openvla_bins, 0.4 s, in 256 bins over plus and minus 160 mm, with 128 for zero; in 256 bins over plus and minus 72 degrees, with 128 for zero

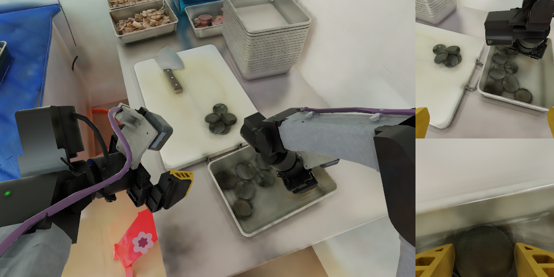R 241 90 638, 59 34 73, 24 79 -56, 45. L -66 32 439, 69 -18 71, 64 61 -47, 93. Camera 593, -1 -58 -81

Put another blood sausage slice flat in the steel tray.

128 127 127 128 128 128 161 128 128 128 128 128 128 255
